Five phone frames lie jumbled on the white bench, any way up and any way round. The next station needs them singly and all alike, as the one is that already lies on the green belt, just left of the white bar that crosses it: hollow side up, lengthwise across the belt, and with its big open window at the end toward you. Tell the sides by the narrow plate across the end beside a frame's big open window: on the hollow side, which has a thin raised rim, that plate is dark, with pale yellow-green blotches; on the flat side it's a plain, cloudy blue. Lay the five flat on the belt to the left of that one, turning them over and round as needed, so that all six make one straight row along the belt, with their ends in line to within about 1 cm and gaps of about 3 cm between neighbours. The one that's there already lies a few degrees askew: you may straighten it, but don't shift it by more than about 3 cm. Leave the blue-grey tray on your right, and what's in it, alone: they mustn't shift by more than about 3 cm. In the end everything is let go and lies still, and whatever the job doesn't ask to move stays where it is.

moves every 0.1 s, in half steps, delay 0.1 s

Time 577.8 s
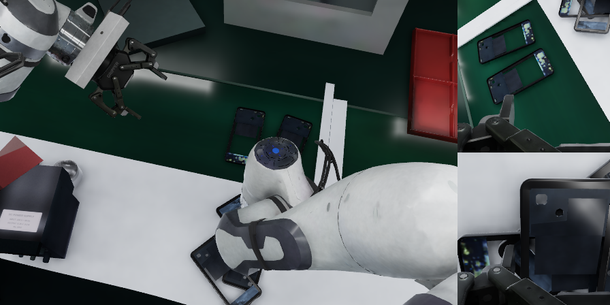C563 R514735314496599491418491443088e553582254 L464679369568572485446535424088e419575274

L498488490
L497496495
hold
L499506502
L500506503
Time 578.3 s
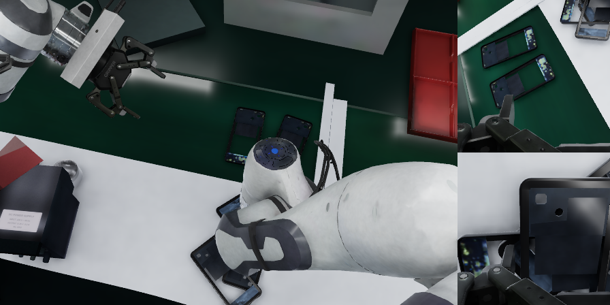C563 R514735314496600491418492443088e553582254 L464677367570570485447536423088e418574272

L500504503
L500504503
L500504503
L500504503
L500504503
L499504504
L499504504
L499504504
L499504504
L499504504
L499504504
L499502504
L499500504
L499500504
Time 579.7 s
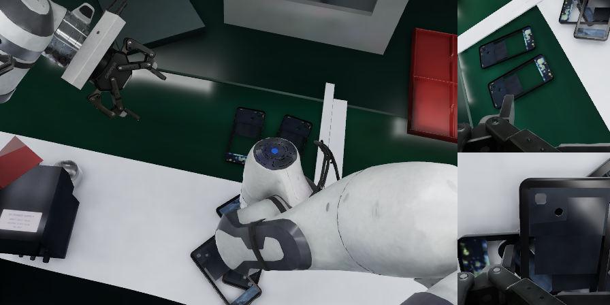C563 R513735314496600491418492444088e553582254 L464677367569570485447535423088e418574272

L499498504
hold
hold
hold
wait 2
R500498500500500500460
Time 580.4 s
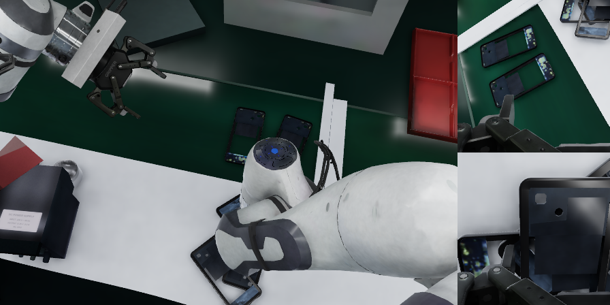C563 R513735314496600491418492444088e553582254 L464677368569571485447536423088e418574272

R500498500500500500460
R500498500500500500460
R500494497500500500460
R501494496500502500460
R501494496500502500460
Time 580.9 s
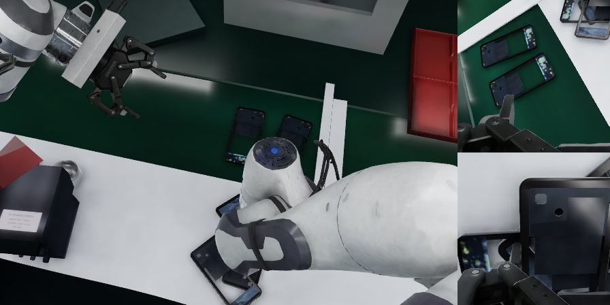C563 R513735314496600491418492444077e553582254 L464677368569571485447536423088e418574272

R501494496
R501494496
R501494496
R501494496
R501490496
R501486496
R503464497502500501490 L505494494495498496500
R503444497502498504490 L509488489491494492500
R507406501504494517490 L525470474477486480500
R513376501508490528490 L541454462467478468500
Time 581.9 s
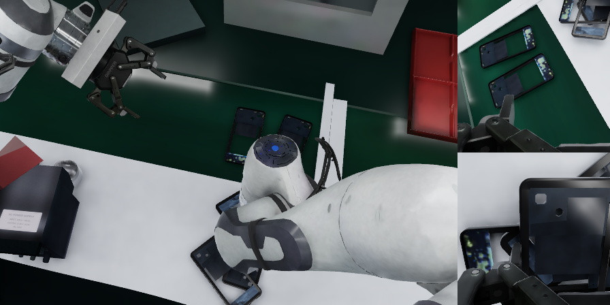C563 R513731316495600492417491444077e554581251 L464677367569570484447535423088e418574272

R526356504513484540490 L559434450454472458500
R534382498514486533490 L548448460465476467500
R538376499518482540490 L552442452461474463500
R530374502524480552490 L564432444453474457500
R525362511530476563490 L579418431443472450500
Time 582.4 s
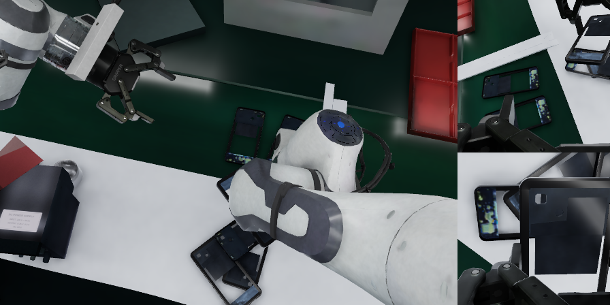C563 R514709319471596498426476437077e557573233 L473670361582553478461524411088e418574272

R527356521535478567490 L588412426438474449500
R524356524539478568490 L595408421437476451500
R515368526542480571490 L599410422438480452500
R508376531545482571490 L600414425441484455500
R500390537546486572490 L579428439454488465500
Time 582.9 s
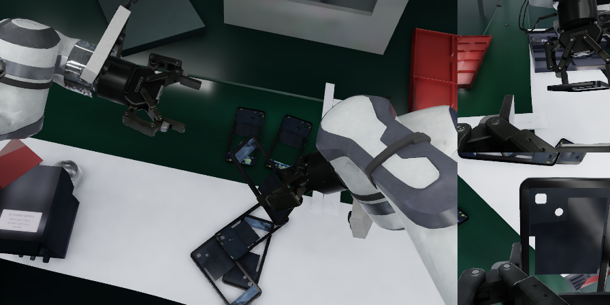C563 R517684324432573510450463422077e560571219 L489657349595519475475498403088e418574271

R499398544548488570490 L558442452463490473500
R495408551550492570490 L531456471476492482500
R493420560550494570490 L514462483485492487500
R492440564549498566490 L505468491491492489500
R493456566544500562490 L504468493492490491500
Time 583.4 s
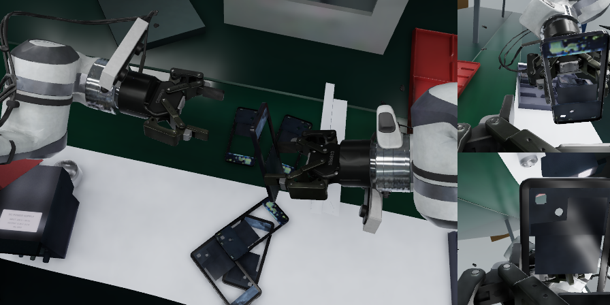C563 R515664328407531519472470409077e564571221 L498653343596505474475485404088e418574269

R497476561536502547490 L504470493492490491500
R501486554527504536490 L504472493492492491500
R506492545519504521490 L502478491494494492500
R510492535512504513490 L501484493495496496500
R512492529509504508490 L498492499
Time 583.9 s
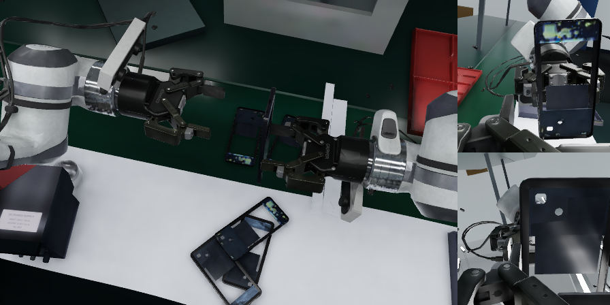C563 R512660333402503520480479404077e567574235 L499649342597501477477483404088e417573268

R513492525509506505490
R513494522507506504490 L499502504
R513496522507506504490 L500504506
R511498518505506504490 L502506504
R507502514 L502506504
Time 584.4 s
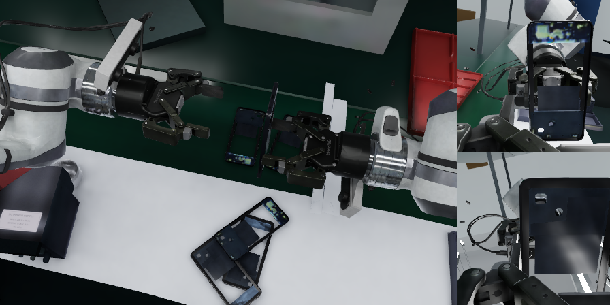C563 R513658335402501521479482404077e567574236 L498648341597500478478482404088e416573266

R503504508 L502506504
R500504503 L502504504
L502504504
L503504503
L503502503
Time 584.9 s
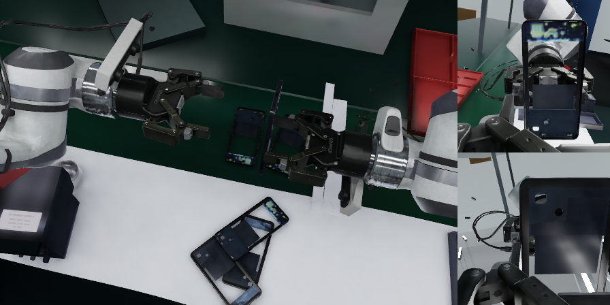C563 R514659337403500523478482404077e567574238 L498649342598500478478482404088e416573266

hold
hold
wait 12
L508498497
L519498493
L545496488
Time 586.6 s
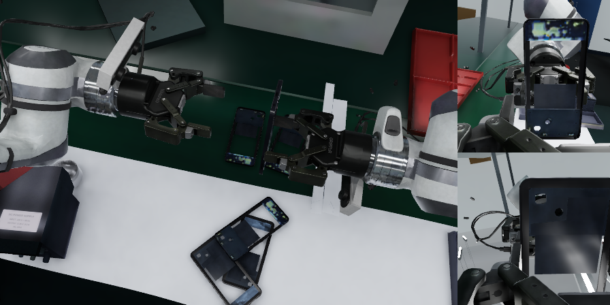C563 R514659337403500523478482404077e567574238 L499649342597500478478482404088e417573267

L567496484500502500500
L581498480
L584498480499502502500
L568498485
L552500489
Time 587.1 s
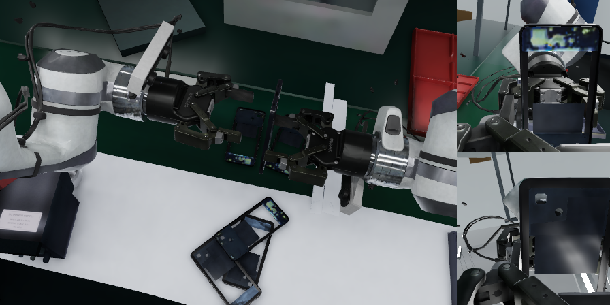C563 R514658337403500523478483404077e567574238 L512648339597500476477482404088e419573266

L532502496
L518502500
L507502504
L502502504
L499502504
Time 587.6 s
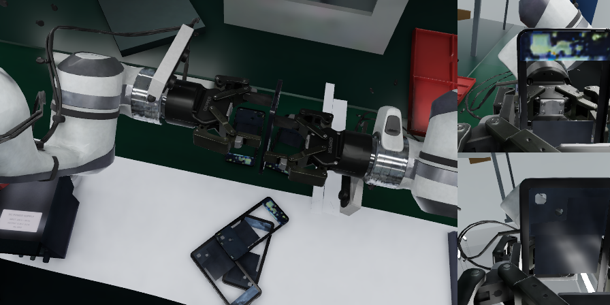C563 R514659336403500523478482404077e567574238 L518648337597500476476482405088e421573266

L499502504
L499502504
L500502503
L503500503
L506500500
L510500498
L511500496
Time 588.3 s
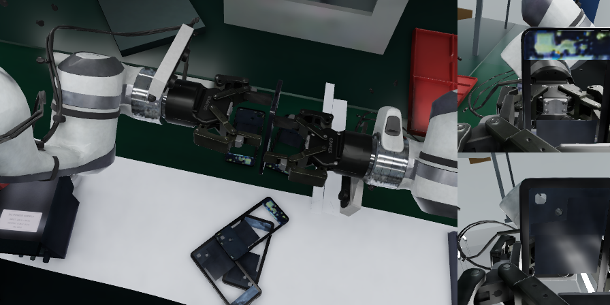C563 R514658336403500523478482404077e567574237 L519648338597500476477482404088e421573266

L511500496
L510500498
L506500500
hold
hold
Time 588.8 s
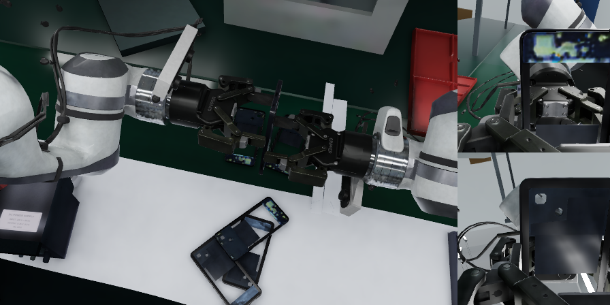C563 R514659336403500523478482404077e567574237 L520648337597500476477482404088e421573266

hold
L501500498500500500460
L501500498500500500460
L501500498500500500460
L500500500500500500460
L500500500500500500460
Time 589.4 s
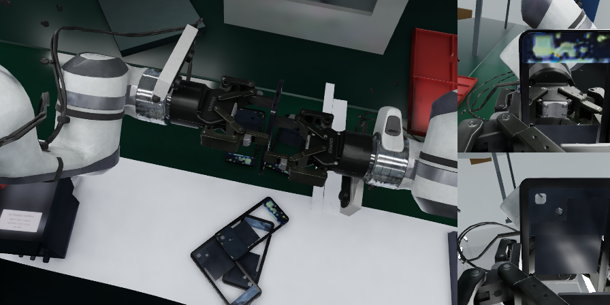C563 R514659336403500523477482404077e567574237 L520648337597500476477482404077e421573266

L500500500500500500460
hold
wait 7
R498500499500498500514
R498500499500498500512
R498500499500498500512
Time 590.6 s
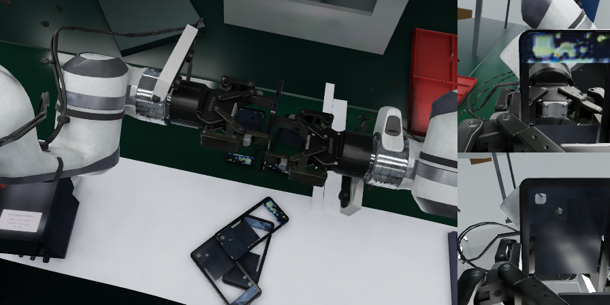C563 R514659336403500523477482404077e567574237 L520648337597500476477482404077e421573266

R498500499500498500510
hold
R506500502
R506500502
R506500502
R506500502
R506500502
R506500502
R516500500 L496500502
R523500498 L490500502
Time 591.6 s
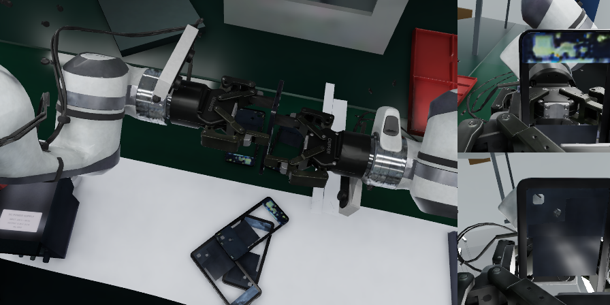C563 R514659336403500522478482404088e567574237 L520648337597500476477482404077e421573266

R548500491 L478504507503500503490
R568500482498500499500 L465508512507500504490
R597504468494500492500 L452526525522502511490
R616506455488500484500 L444546531537504521490
R629510434480502472500 L443568538556510530490
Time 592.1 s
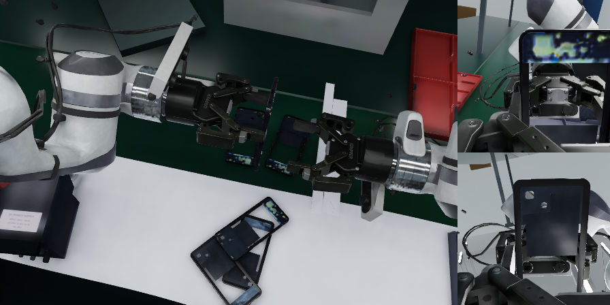C563 R525661333402504522478481404088e569574236 L517649340598503478479485403077e421573266

R636512420473502464500 L446582543568514535490
R635514405468506454500 L449592546575520539490
R633520398464510447500 L450598549575524541490
R623526392462514443500 L450602549574530543490
R615530388460516439500 L452604549572534542490
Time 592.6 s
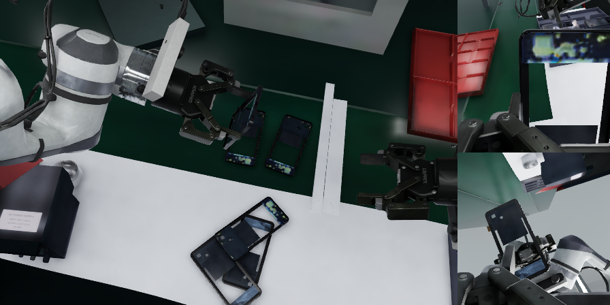C563 R554665318408535518471469410088e570572222 L509664349592534480473518406077e422573268

R600530394465516440500 L455606549571540543490
R585530402468516443500 L458608548570544545490
R556524424476514455500 L457608550566548546490
R533522444482512466500 L455606551563550547490
R508518467490506481500 L454608553557554547490
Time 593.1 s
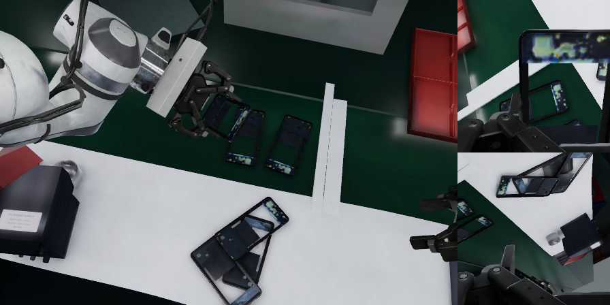C563 R574670300428569513450463422088e563571203 L501683359574565484446544428077e426576272

R497514482496504489500 L450608555556558549490
R492512491 L450610557550562549490
R492510493 L450610557547564549490
R492508493 L449610559543566551490
R492506493 L449612559540566551490
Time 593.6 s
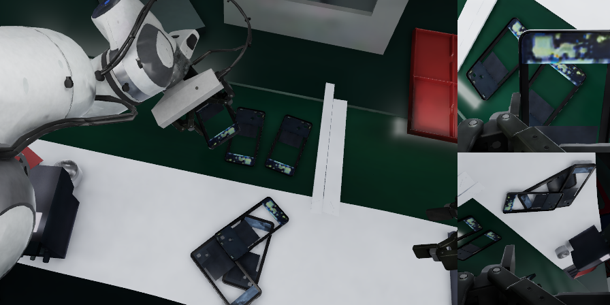C563 R576671298433573513446464424088e560572199 L494702369546588490415540465077e435580280

R494504495 L448612560535568551490
R495502496 L448612560531570553490
R497498497 L450608557523564549490
L454604553517556544490
L460592542511542533490
